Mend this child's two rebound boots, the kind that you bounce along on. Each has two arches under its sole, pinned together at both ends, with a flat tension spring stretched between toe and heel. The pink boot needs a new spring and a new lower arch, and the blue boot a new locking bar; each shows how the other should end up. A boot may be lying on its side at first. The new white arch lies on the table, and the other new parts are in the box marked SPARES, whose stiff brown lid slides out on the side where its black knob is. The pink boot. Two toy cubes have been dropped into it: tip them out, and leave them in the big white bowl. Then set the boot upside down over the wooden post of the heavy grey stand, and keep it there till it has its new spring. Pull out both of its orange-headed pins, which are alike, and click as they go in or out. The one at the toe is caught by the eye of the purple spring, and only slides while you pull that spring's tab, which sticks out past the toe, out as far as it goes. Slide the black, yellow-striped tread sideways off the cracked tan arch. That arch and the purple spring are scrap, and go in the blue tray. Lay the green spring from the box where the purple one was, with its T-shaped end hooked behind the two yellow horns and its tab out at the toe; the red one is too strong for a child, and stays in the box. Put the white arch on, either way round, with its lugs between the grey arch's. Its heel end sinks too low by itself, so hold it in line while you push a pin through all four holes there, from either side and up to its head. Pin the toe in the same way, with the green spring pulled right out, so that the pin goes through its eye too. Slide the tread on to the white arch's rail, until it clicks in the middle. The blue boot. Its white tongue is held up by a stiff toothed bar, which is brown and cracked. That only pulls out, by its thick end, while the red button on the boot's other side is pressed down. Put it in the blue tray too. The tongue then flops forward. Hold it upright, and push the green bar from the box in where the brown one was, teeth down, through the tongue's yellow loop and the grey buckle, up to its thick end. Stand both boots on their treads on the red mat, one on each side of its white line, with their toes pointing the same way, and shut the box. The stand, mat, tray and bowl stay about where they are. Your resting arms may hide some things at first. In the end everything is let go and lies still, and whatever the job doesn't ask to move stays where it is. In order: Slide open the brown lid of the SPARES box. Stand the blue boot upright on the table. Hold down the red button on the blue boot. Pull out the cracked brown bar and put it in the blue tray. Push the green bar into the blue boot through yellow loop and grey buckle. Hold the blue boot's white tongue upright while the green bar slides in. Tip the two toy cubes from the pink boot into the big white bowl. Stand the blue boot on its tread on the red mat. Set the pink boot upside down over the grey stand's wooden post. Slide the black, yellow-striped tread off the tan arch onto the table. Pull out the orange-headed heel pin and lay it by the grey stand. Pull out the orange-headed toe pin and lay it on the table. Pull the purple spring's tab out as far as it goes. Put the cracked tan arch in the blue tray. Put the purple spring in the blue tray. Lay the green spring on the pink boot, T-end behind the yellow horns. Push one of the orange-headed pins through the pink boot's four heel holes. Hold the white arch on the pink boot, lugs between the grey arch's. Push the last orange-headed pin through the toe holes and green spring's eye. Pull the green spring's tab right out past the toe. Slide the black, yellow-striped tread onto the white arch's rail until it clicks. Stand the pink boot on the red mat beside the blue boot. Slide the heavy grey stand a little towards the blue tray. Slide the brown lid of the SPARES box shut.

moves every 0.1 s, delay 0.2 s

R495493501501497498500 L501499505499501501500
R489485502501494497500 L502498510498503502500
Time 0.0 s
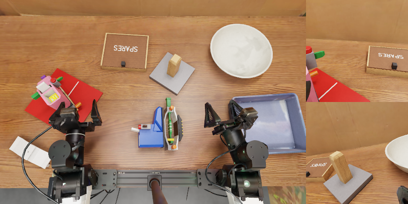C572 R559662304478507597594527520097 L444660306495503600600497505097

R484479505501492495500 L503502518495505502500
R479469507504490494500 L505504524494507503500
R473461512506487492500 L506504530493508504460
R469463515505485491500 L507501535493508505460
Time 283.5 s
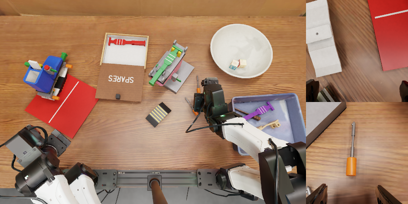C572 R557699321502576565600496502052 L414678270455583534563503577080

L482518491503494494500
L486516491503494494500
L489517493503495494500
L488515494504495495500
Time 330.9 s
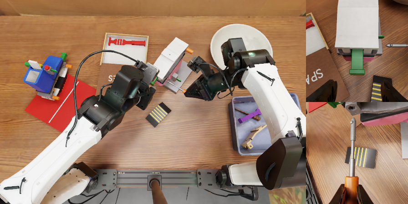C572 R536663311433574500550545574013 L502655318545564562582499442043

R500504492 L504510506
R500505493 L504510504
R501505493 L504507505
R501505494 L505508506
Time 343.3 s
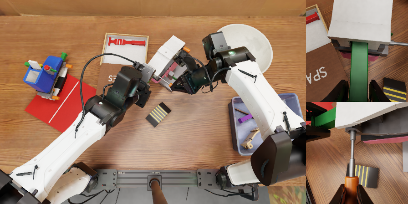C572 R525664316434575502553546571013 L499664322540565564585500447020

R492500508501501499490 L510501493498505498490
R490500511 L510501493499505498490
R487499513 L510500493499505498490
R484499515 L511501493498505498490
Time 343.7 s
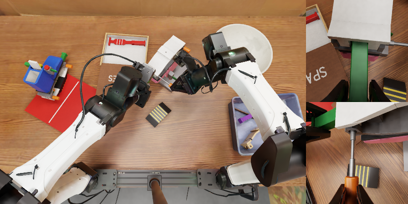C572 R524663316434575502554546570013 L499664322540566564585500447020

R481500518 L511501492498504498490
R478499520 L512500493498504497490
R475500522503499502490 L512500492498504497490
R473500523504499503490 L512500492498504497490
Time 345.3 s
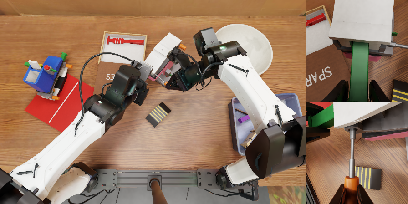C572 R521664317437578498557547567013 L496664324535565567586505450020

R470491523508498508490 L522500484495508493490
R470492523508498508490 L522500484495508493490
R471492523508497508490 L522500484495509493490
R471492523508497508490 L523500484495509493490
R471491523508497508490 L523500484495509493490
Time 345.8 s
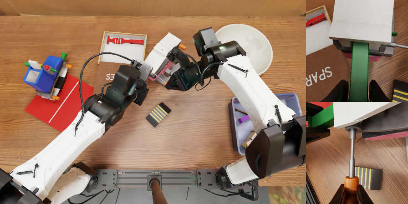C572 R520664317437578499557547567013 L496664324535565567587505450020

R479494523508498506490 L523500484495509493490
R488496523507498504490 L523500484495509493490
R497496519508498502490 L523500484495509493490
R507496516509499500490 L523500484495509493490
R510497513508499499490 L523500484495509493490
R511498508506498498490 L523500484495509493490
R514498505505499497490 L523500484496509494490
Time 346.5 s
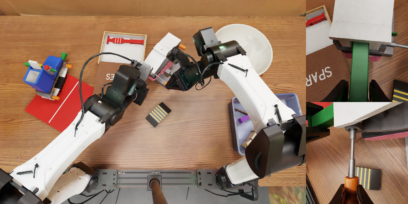C572 R521664317437578499556546568013 L496664324535565567587505450020

R517498502503499496490 L522500485496509494490
R510497501501499497490 L521501485496510495490
R502496499499499499490 L519501486496510496490
R500497500 L518501486497510496490
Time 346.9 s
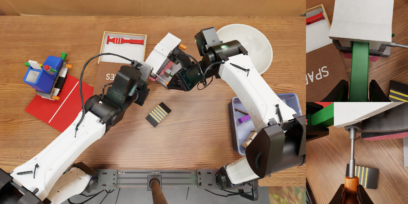C572 R522664317438578498555545571013 L497664323536565567587502451020

R500497501 L518501486497510496490
R500498502 L518501486497510496490
R501498502 L518501486497510496490
R497499504500499499490 L518501486497510497490
R494500506501498499490 L518501486497510497490
R491500509501499499490 L518501487497510497490
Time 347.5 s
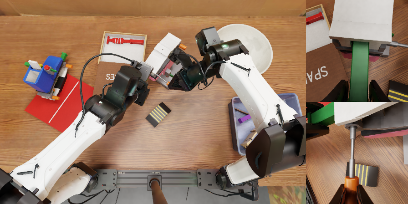C572 R523663317438579497555545570013 L497664323536565567587502451020

R490500510 L518501487497510496490
R488500512 L519501486497510496490
R485501514 L519501486497510496490
R482502516 L519500486497510496490
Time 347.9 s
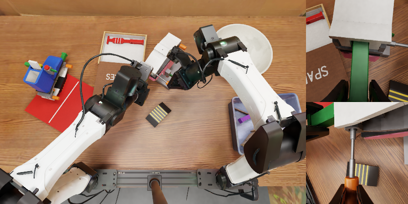C572 R522663318440580496555545570013 L497664323536565567587502451020

R479502518 L519500486497510496490
R476502520503500502490 L520500486497510496490
R474502522503500503490 L521500486496509495490
R472503523504500504490 L522500485496509494490
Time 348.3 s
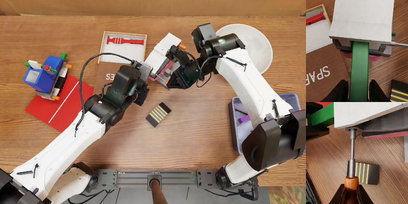C572 R522662318442581494556546569013 L496664324535565567587504451020

R470504525505500504490 L522500485496509494490
R467502525505499506490 L522500485496509494490
R464502526505499508490 L522500485496509494490
R463502526505499509490 L523500484496509493490
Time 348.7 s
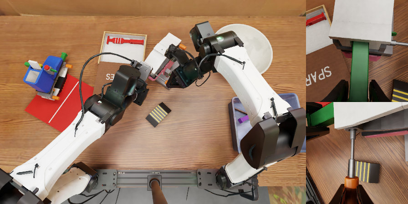C572 R521662318443582493558546568013 L496664324535565567587505450020

R462501527506499509490 L524500484495509493490
R461500528506498510490 L524500483495509493490
R460497528507498510490 L525500482495510493490
R460495528508498511490 L527500482495511492490
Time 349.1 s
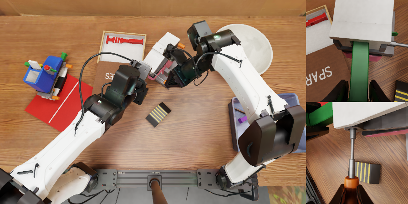C572 R520662318444582492558546567013 L495664325533565568587506452020

R462494527509498511490 L528500481494511492490
R464495527509498511490 L530500479494512491490
R465495526509498511490 L531500479494512490490
R466495526509498511490 L531500479494512490490
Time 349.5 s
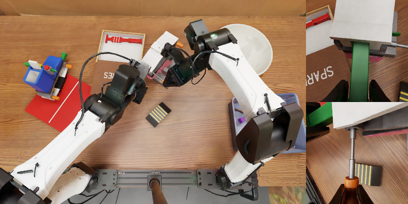C572 R519662319444582491558547566013 L494664326531565570588508453020

R466495526509498511490 L531500479493512490490
R466495526509497511490 L531500478493513490490
R466495526509497511490 L532500479493513490490
R466495526509497511490 L532500479493513490490
R467494526509497511490 L532500478493513490490
R467494526509497511490 L532500478493513490490
R476497525509498509490 L532500478493513490490
R486500523508499506490 L532500478493513490490
R496498519509499505490 L532500478493513490490
R506497515510499503490 L532500478493513490490
R509498511509498502490 L532500478493513490490
R511498507508498501490 L532500478494513490490
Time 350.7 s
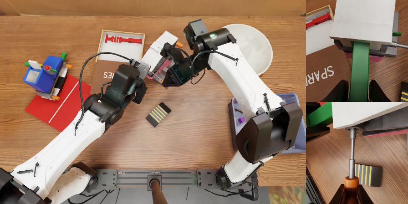C572 R518663319444582491558547567013 L494664326530565570588509454020

R514498504506499500490 L531500479494513491490
R517498501505499499490 L530500479494514492490
R509498500503499500490 L529500480495514493490
R500497499501499502490 L527500481495514494490
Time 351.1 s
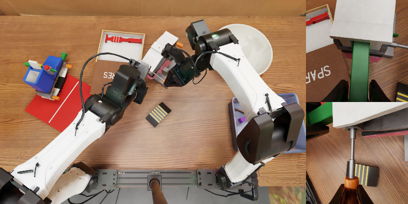C572 R520663319444582492555545570013 L495664325532565569589505455020

R499497499 L526500481495514494490
R500497499 L526500481496514494490
R500497499 L526500481495514494490
R500497499 L526500481495514494490
R496496501 L526500481496514494490
R492496503502499501490 L526500481496514494490
R489498506 L526500481495514494490
R488499510501500501490 L526500481495514494490
R485499512 L526500481495514494490
R482500514 L526500481496514494490
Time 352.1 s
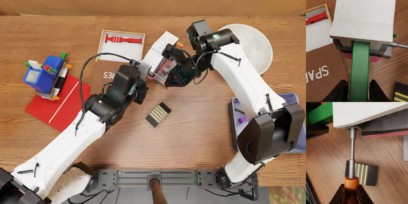C572 R520663319444583492555544571013 L495664325532565569589504454020

R480500516 L527500481496514494490
R477501518503500503490 L527500480495514494490
R473500520503500505490 L528500480495514494490
R468499521503499506490 L528499480495514493490
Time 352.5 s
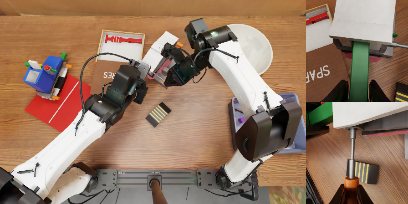C572 R520662319446583490556545570013 L495664325532565569589505455020

R468500523504499506490 L529499480495514492490
R469502525506499505490 L530499479494513491490
R466502526506499507490 L531499479494513491490
R463501526506499509490 L532499479494513490490
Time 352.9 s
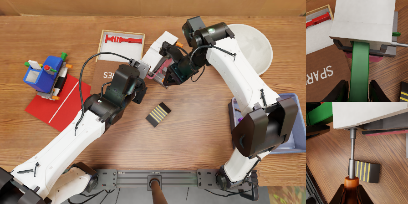C572 R519662320448584487557546568013 L494664326531565570588508454020

R461500526506499511490 L532499478494513490490
R459500527507498511490 L532499478494513490490
R457500528507498512490 L532499478494513490490
R456498528508498512490 L533499478493513490490
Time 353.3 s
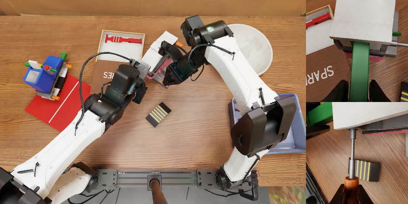C572 R519661320449585487558545568013 L493664326530565570588509454020

R456497528508498513490 L535499477493514489490
R457497527508498513490 L537499477493514488490
R459497527508498513490 L538499476493515488490
R460497526508498513490 L539499475492515487490
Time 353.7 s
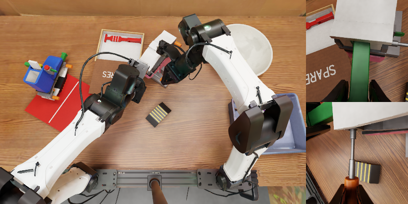C572 R517661320449585486558545568013 L492664327527565571589511456020

R460497526508498513490 L539499475492515487490
R460497526508498513490 L539499475492516487490
R460497526508498513490 L539499475492516487490
R461497526508498513490 L540498475492516487490
R461497526508498513490 L540499475492516487490
R468496524509499512490 L537498477492517487490
R476495523510500512490 L535498478492518487490
R480497520510500512490 L531495480493519486490
R484498517510501511490 L527493482495520487490
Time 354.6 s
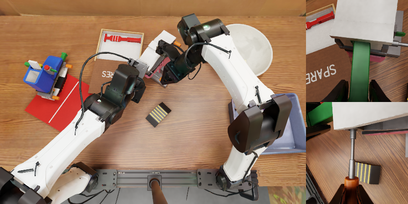C572 R517661321449585486557545568013 L492664327527565571589511456020

R489498514509501510490 L523497485494520488490
R494498511507502508490 L520501488494519490490
R498498508506502507490 L517496492496518491490
R502498505505502506490 L513492496498517492490
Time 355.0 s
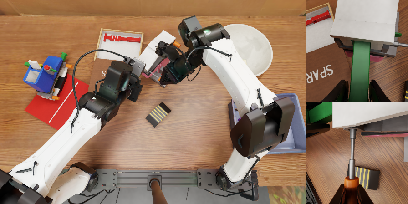C572 R516663321446584490556544571013 L490664327533566568588505452020

R505498503504502505490 L510492498499515494490
R508498501503503504490 L506491500501513495490
R510498500503503502490 L505492499501510497490
R511498499502503500490 L504493499501507498490
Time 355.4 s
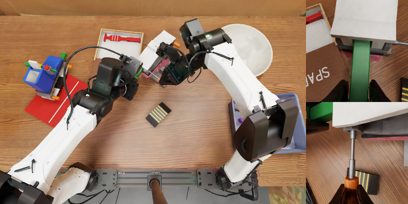C572 R515664321443582493554544572013 L490665328542565563584499446020

R513498498 L505492499502506498490
R515499497 L505492500502505499490
R515498495501502500490 L505492499502505499490
R514497493500501501490 L504492500502504500490
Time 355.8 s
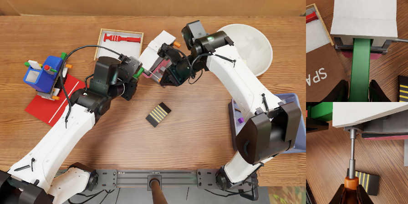C572 R516664321441581494554544572013 L490665327545565561581497442020

R514496493 L504493500502503500490
R515496493 L503493501502503500490
R515496492 L503493501502503500490
R515495492502501500490 L503493501502503500490
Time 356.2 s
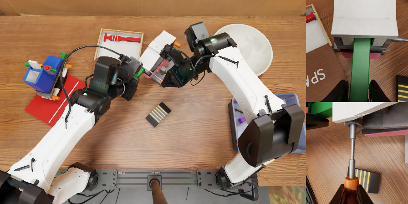C572 R518664320440580494554545571013 L490665327546565560581497441020

R514496493 L503493501502503500490
R512497494 L502493501502503500490
R509497496 L502493501502503500490
R508497497 L503493501502503500490
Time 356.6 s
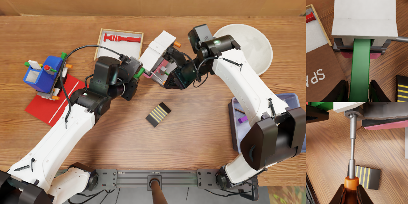C572 R520664318440580494554546571013 L490665327547565560581496441020

R507497497 L503493501502503500490
R507497497 L503493501502502500490
R507497497 L503493502
R504498498 L502493502
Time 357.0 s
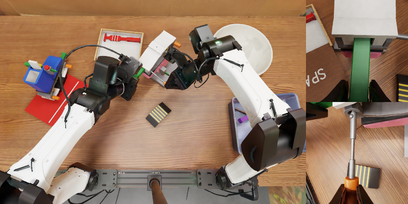C572 R521664318440580495555545570013 L490665327546566560580497440020

R501501497 L502494502
R500505497 L502494502
R500504498 L502495501
R500503499 L502495501
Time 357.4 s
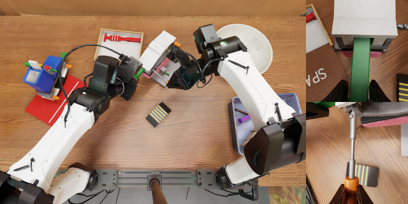C572 R522663318440580497555544571013 L490665327546566559580497440020

L502496501
L502496501
L502496501
L502496501
L502496501
L502496501
L501497501
L501497501
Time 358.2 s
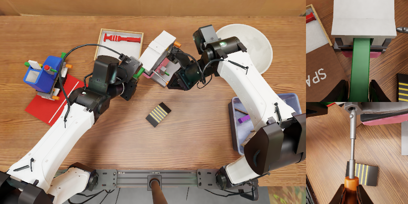C572 R522663317440580496554544571013 L490664327547566559580497440020

L500498501
L500498501
L500498501
L500498501
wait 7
L502497500499498500490
L505494499497496501490
L506493501496496501490
L507493504496497501490
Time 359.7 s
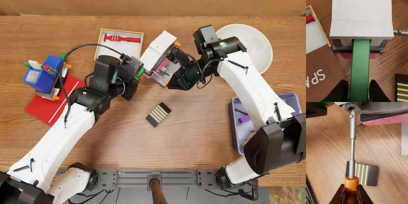C572 R522663317440580496555544571013 L491664326546566559580497440020

L508495506496499500490
L508496507497500500490
L508497507498501500490
L509498508498501500490
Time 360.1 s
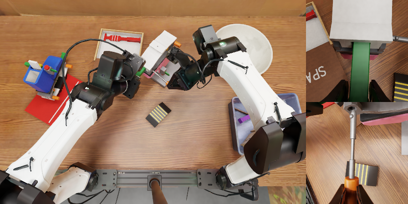C572 R522663317440580496555544571013 L492661327542570557582498443020

L509498508
L508499509498501500490
L507499509
L506499509
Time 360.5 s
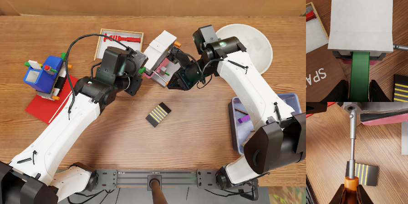C572 R522663317440580496555544571013 L493661329541572556582498442020

L504500507
L503500505
L503500504
L503500504
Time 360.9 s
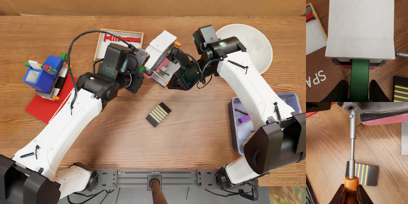C572 R522663317440580496555544571013 L494661330541573555582498442020

L503500504
L503500504
L502500503
L501500502
hold
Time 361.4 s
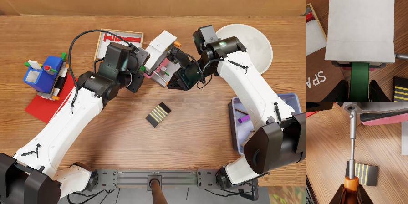C572 R522663317440580496555544571013 L494661331541573555581498442020

hold
hold
hold
hold
hold
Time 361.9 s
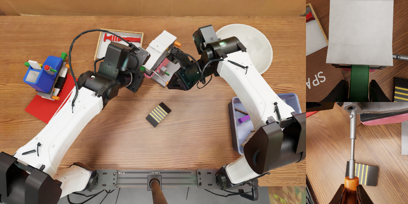C572 R522663317440580496555544571013 L494661331541573555581497442020

hold
L501501501498499500490
L500501502497498501490
L500502501496498502490
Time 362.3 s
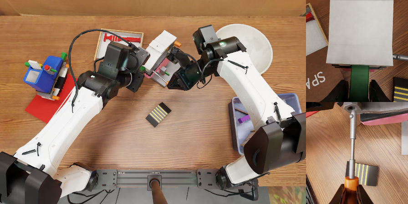C572 R522663317440580496555544571013 L494661331542573554581497442020

L499503499496498502490
L498505498496498503490
L497506497495498504490
L496506497496498504490
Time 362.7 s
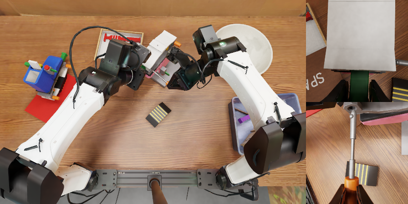C572 R522663317440580496555544571013 L495660332542574553581495442020

L497507497497498503490
L496508497497498503490
L496508497497498503490
L496508497497498503490
